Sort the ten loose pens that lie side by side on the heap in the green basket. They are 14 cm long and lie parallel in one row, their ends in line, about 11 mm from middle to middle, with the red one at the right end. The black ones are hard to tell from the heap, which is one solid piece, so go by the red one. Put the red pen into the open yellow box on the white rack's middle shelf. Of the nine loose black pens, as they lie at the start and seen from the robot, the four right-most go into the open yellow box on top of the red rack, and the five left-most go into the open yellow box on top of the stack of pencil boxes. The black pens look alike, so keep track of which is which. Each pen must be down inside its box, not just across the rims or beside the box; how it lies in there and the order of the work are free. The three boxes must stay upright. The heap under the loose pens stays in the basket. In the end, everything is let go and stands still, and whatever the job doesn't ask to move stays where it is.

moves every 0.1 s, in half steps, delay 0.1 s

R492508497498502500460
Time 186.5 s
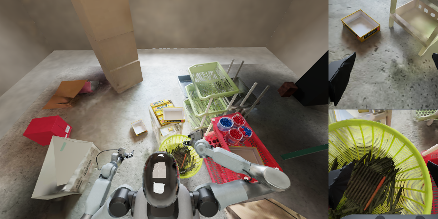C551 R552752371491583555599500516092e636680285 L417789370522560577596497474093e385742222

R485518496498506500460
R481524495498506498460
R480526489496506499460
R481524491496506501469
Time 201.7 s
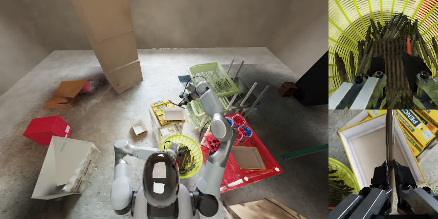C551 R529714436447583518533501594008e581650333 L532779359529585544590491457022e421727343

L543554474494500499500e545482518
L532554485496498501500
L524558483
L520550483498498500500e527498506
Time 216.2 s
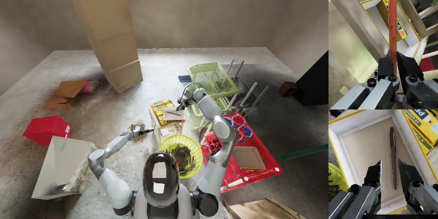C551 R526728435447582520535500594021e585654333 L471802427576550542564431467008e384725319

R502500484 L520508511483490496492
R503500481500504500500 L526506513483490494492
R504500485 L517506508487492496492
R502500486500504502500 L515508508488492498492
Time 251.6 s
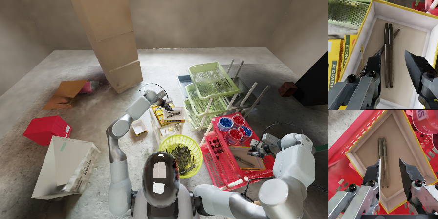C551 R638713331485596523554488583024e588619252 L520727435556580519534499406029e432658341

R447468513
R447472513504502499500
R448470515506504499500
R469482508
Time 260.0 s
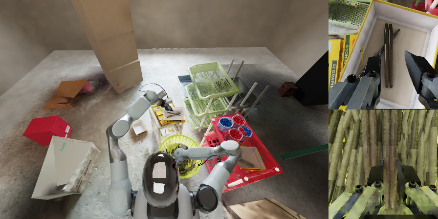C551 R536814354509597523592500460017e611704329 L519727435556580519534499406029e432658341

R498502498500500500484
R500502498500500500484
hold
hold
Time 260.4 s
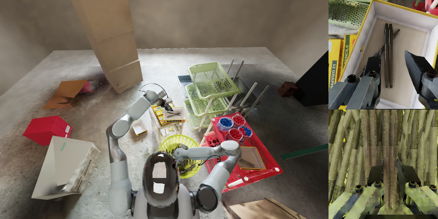C551 R536814354509597523592501461017e612703328 L519727435556580519534499406029e432658341

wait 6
R510458511506486499490
R519414524514474500490
R524388531518472501490
R524390525518470500490
R526390525516468500490
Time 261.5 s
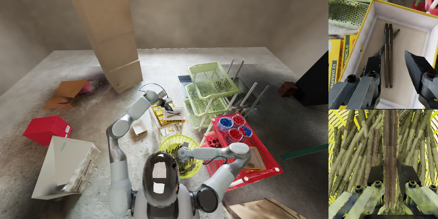C551 R540798358505594533597503477017e620694320 L519727435556580519534499406029e432658341

R527390522514468500490
R529390522514466500490
R529392520512464500490
R533396518510464499490
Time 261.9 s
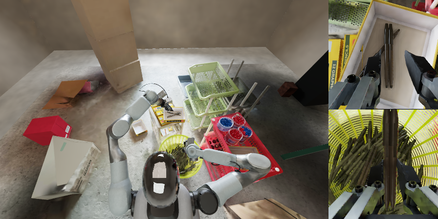C551 R546776362495591541600503504017e631687300 L519727435556580519534499406029e432658341

R534398515510466499490
R534400513508466499490
R548402510506470497490
R531434508503478495490e455300421
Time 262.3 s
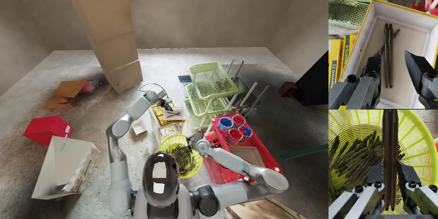C551 R550759364485589543596503529017e636682282 L519727435556580519534499406029e432658341

R564416499505474491490e414256377
R594390497507468489490e377250341
R621376483504468485490e356280324
R604404481502482488490e376344364
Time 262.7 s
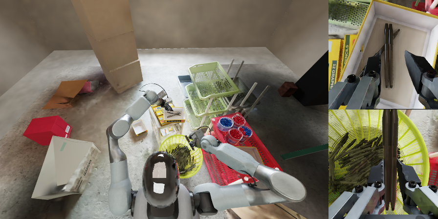C551 R552748364477588541588500548016e626652270 L519727435556580519534499406029e432658341

R607402473502480488490e405408372
R602408466502480486490e442464389
R588418464502482488490
R572436466503486490490
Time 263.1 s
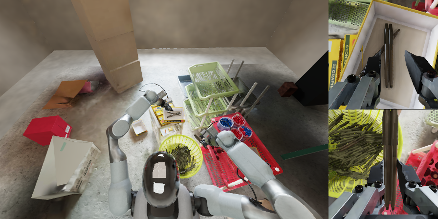C551 R571730357479590537577492563016e609634247 L519727435556580519534499406029e432658341

R561448471501490492490e436468448
R554456470501490492490e420452461
R560460469500494488490
R554462470501494490490
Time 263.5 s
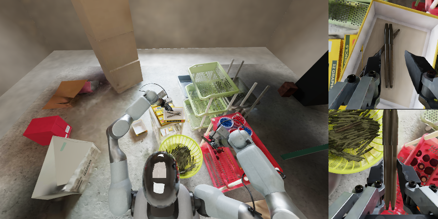C551 R583720350481592535570488570016e599630236 L519727435556580519534499406029e432658341

R551460473501492492490e444478475
R551458473501490492490e442476478
R558460470500492488490
R552460470501492490490
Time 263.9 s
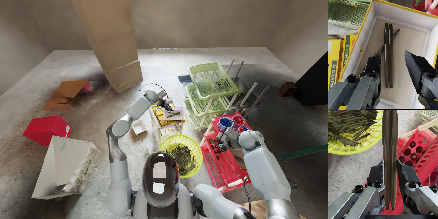C551 R593713343484593533563484576017e591627231 L519727435556580519534499406029e432658341

R550458471501492492490
R532474485501496496490
R512488498
hold
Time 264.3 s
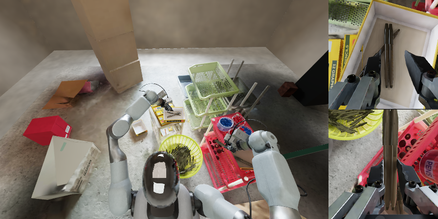C551 R601707339487594532559481578017e589627228 L519727435556580519534499406029e432658341

hold
R511500505e503498506
R540502513498496500490e510492527
R580510521494494503490e522484558
R618520520492496501490e531484580
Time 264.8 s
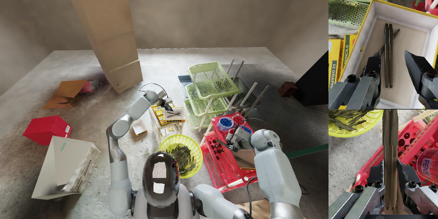C551 R606707340486594531557482580017e590626232 L519727435556580519534499406029e432658341

R645530508488496500490e535486592
R654538491483496496490e536492596
R650540477483498492490e532500588
R623532471485498492490e526504571
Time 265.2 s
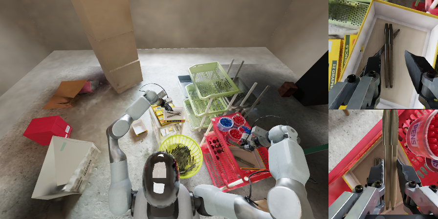C551 R634714340485597521552490585017e597624249 L519727435556580519534499406029e432658341

R580520477489500495490e517504546
R535508491e507502519
R510500501
hold
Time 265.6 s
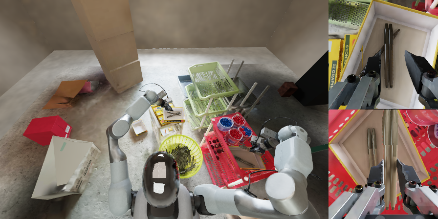C551 R648718336488598514552494585017e600625258 L519727435556580519534499406029e432658341

hold
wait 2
L496502472500492502500
L492506443502482502500
L499506417500482502500
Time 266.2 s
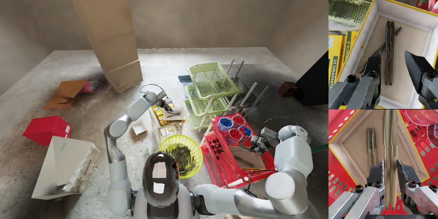C551 R648718336488598514552494585017e600625258 L518727434554580524540501408029e429656339

L503514409499484504500e455452454
L504516413499482504500e471450454
L497518418499482504500
L497524418499482504500
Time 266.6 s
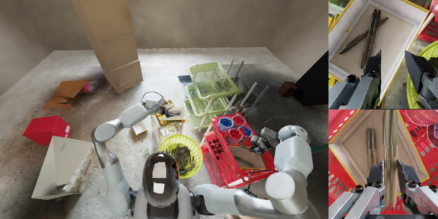C551 R648718336488598514552494585017e600625258 L517728419549581533554501416029e419647330

L501524419499482504500e498456460
L507528420499484504500e517450461
L504534427499484506500
L506542428497484506500
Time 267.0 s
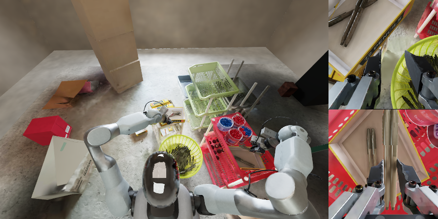C551 R648718336488598514552494585017e600625258 L517732405542582539566502425029e417639322

L511542432497484505500
L513546436497486505500
L516548437495488505500
L518552443495490505500
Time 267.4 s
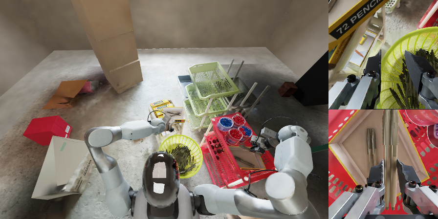C551 R648718336488598514552494585017e600625258 L519740393535584542576502434029e421636321

L521552447496490503500e509532535
L521558449494490503500e499552551
L525560448492492501500
L526556452494492501500
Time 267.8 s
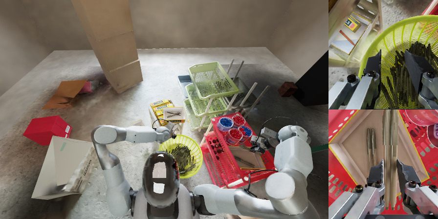C551 R648718336488598514552494585017e600625258 L522751384529586543581501441029e424642328

L524558452494492503500e515558550
L522558453494492503500e508578559
L526558452494490501500
L524558452494492501500
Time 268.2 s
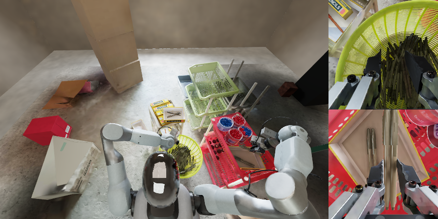C551 R648718336488598514552494585017e600625258 L527762376525587542585501448029e428652337

L520560453494494503500e518580546
L515562460494492503500e509600551
L520564455492492499500
L515562462494494501500
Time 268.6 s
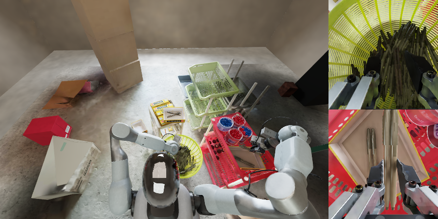C551 R648718336488598514552494585017e600625258 L530774368522589541589500454029e433667345

L510564468496494503500e514594530
L502568473496494503500e502614530
L506572469492496501500
L502540486
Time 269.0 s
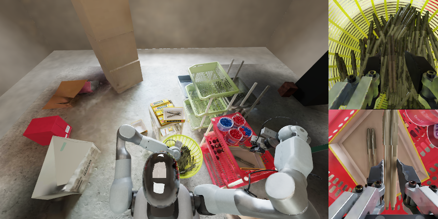C551 R648718336488598514552494585017e600625258 L532789361519591538591499457029e437685350

L500534488e493572507
L501540490498498500500e487586506
L497548480494496501500
L501522494
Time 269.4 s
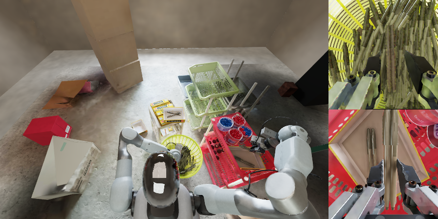C551 R648718336488598514552494585017e600625258 L532796359518591537591499458029e436695351

L501520492e500534500
L501522492e498540498
L499524490496498501500
L497516496
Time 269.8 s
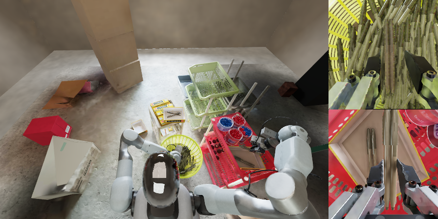C551 R648718336488598514552494585017e600625258 L532800357517591537591499459029e437701351

L497516496
L499516494
L501516494
L503514494e500528498
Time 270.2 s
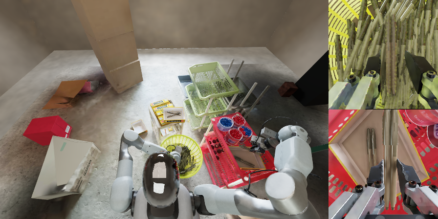C551 R648718336488598514552494585017e600625258 L531803357517592537591499460029e437704351

L501510496e498524498
L499504496
hold
hold
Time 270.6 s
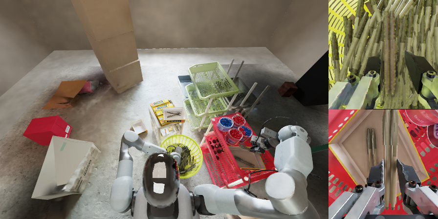C551 R648718336488598514552494585017e600625258 L532804356517592536591499459029e436707351

hold
R500512500
R502524500500498502490
R501532496499498504490
R501534496e505502520
R502520498e495494521
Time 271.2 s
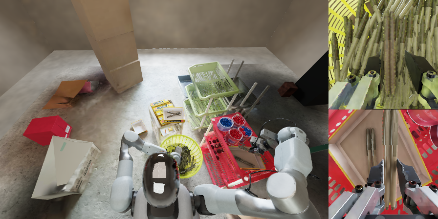C551 R648722337486598515551494586017e602626259 L532804356517592536591499459029e436707351

R501520496496500503490
R504524499
R504530499499500504490
R504530497 Le498512498
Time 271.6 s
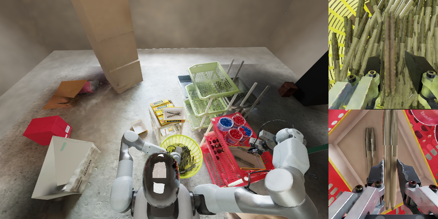C551 R648727337484598514551496586017e602626262 L532804356517592536591499459029e436707351

R504518497e498498516 Le498514498
R502518498498500502490e497496519
R503524495
R504530497498500502490
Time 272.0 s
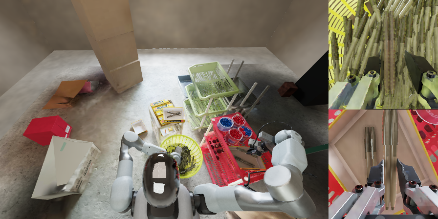C551 R649731337483598513551498586017e604627264 L532804356517592536591499459029e436708351

R502528498499500504490
R502520498
R504514499 L498510500
R504516499e500500514 L498518498498498502500
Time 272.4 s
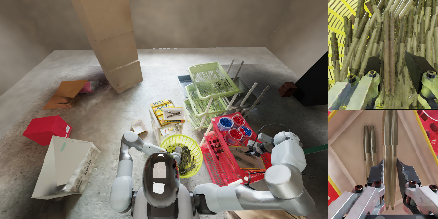C551 R649736336480597513551499586017e606629266 L532805356517592537591499459029e436709351

R504520497e500500516 L496522499
R501518496498500502490 L498520500
R500514498 L500518498e495522497
R502514498 L500516498e493524495
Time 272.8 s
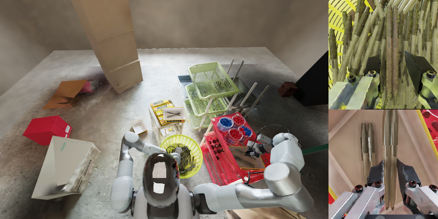C551 R649739336480597512551500586017e607629268 L531808356516592536592500460029e436711350

R502510500 L498514498
R502512498 L496512503498498500500
R502508498 L498510502
R500510498 L498508502
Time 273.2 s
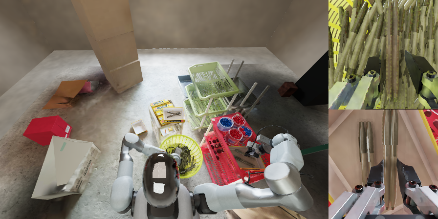C551 R650741337479597513551500586017e607630269 L531811356516592535592500460029e436714350

R500510498e498500514 L500508500
R499512496e498500514 L500508500
R499510496 L500508500
R500510498 L502506500
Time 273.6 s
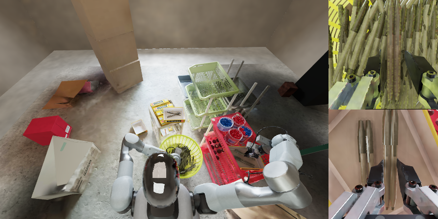C551 R650743337479597513551500586017e607630270 L531812356515592535592500461029e436715350

R500512498 L502506500e495516497
R500512498 L502508500e495518495
R497512496 L500508500
R499512496 L498506502
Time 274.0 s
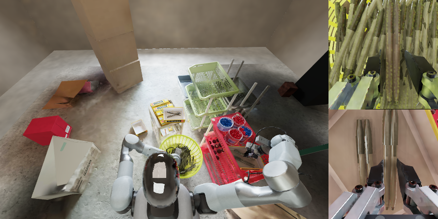C551 R650745337480597513551499586017e608630270 L531813355516592535592500460029e435717349

R499512496 L498506502
R500508498498500502514 L498504500500500500470
R500504498498500502514 L500504500500500500470
R500500500500500500512 L500504502500500500481
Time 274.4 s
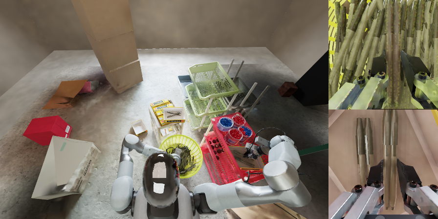C551 R650747336479597512551500586021e609631271 L531814356515592535592500460018e435717349

R500500500500500500505 L500502502500500500484
L500502500500500500484
L500502500500500500484
hold
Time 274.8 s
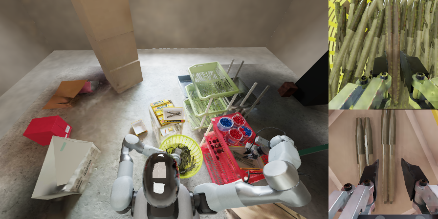C551 R650747336479597512551501586029e609631271 L531814356516592535592500460017e435716349

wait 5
L502456512502502500490
L504410526504502497490
L507380537507504495490
L504384532508506497490
L500384532508508497490
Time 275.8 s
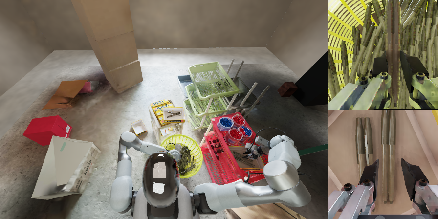C551 R650747336479597512551501586029e609631271 L531797361517591537591500459017e431708350

L497384537507508495490
L488388542508510497490
L484390543510512497490
L480392547509514495490
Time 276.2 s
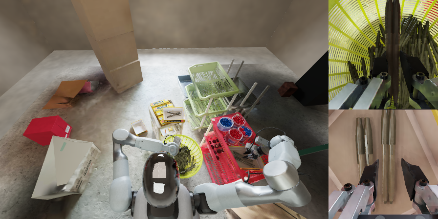C551 R650747336479597512551501586029e609631271 L529775368521589540588500452017e424695349

L476394548508518497490
L471394551510518497490
L471394553509516495490
L470398559507518495490
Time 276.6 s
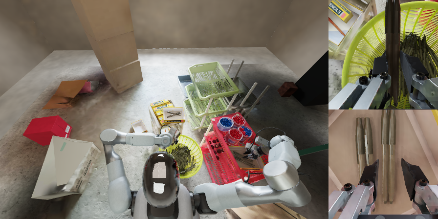C551 R650747336479597512551501586029e609631271 L524754378529586541581501441017e411684343

L473400564508520497490e454428458
L475408578507522495490e476338431
L474414588508524497490
L466434592508522499490e533332421
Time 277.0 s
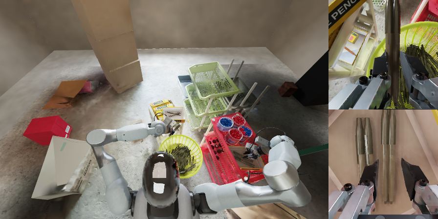C551 R650747336479597512551501586029e609631271 L521736389540583538569500428017e404666334

L470446589506520499490e541390446
L478462586504518499490e538446481
L489474582502518500490
L499482577502518498490
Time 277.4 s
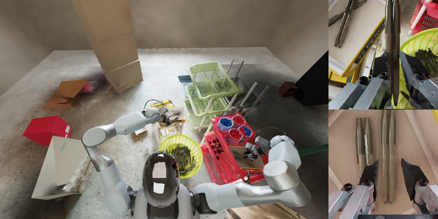C551 R650747336479597512551501586029e609631271 L517728404547582533556501417017e411646325

L501488577499518496490
L502494574499520496490e553506529
L503492580501518496490e565502529
L505502578502516498490
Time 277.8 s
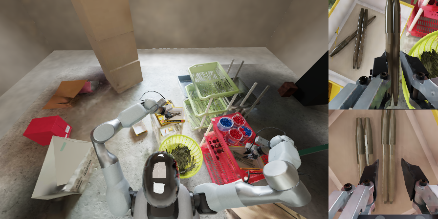C551 R650747336479597512551501586029e609631271 L518727418553581524542500409017e419650332

L510510575502516498490
L517534550500508498490
L523548531
L519558509
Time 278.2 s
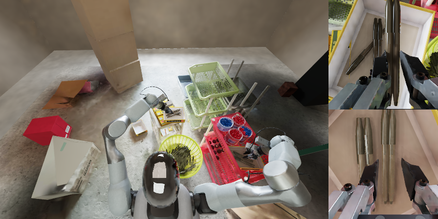C551 R650747336479597512551501586029e609631271 L521731430556580519534499406017e429656339

L514560500
L506550499
L503542495
L504520497
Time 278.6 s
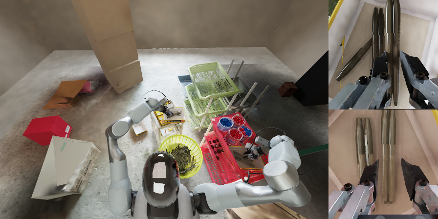C551 R650747336479597512551501586029e609631271 L523743431556580520534499406017e430661342

L504506497
L502498500500500500514
L502498500500500500514
L502498500502500500511
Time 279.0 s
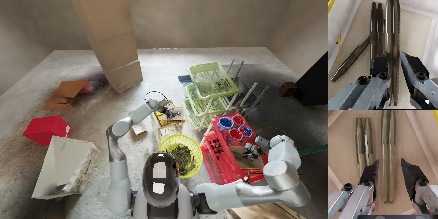C551 R650747336479597512551501586029e609631271 L523745430556580519534499406022e430662342

hold
L502498498
L502496500
L502496500
